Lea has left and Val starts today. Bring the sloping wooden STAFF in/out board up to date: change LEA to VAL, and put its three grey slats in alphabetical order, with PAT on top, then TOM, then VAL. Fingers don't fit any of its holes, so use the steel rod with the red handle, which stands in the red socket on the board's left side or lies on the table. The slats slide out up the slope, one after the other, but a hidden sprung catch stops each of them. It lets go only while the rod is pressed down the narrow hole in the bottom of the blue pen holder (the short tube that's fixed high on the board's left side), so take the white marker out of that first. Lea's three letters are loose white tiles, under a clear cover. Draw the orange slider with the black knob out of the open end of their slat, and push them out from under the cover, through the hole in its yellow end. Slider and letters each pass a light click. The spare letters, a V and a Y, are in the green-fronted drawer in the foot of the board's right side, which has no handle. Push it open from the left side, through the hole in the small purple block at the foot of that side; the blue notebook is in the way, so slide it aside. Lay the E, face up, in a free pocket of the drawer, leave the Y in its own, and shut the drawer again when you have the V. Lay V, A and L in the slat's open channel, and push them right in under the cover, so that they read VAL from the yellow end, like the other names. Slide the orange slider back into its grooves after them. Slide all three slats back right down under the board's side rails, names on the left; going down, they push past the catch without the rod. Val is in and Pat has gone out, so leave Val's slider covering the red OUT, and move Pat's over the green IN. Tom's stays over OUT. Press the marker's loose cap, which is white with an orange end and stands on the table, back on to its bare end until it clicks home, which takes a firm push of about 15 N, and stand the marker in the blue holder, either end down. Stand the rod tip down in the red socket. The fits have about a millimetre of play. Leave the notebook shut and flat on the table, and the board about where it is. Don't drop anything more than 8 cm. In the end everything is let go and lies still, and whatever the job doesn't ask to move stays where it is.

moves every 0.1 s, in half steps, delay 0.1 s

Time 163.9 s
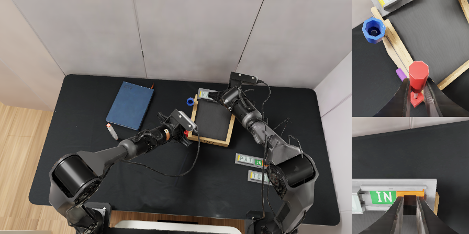C565 R553706363513588546597499475013 L514716342553565554569504428014

R498520506503490514490
R500514498503494510490
R501510490500496506490
R503510484
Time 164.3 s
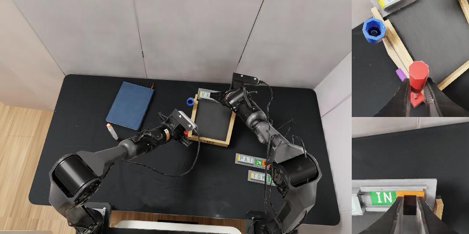C565 R554709364506588548598505479013 L514716342553565554569504428014

R507512480
R505512482
R505510486
R503508488
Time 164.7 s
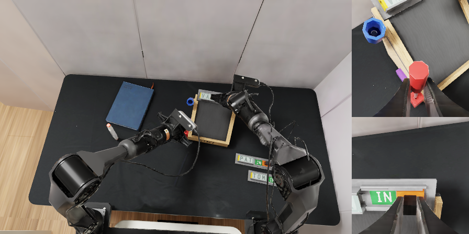C565 R554709363505587549598506480013 L514716342553565554569504428014

R503508488
R503508488
R505508488
R503506490
R504504492
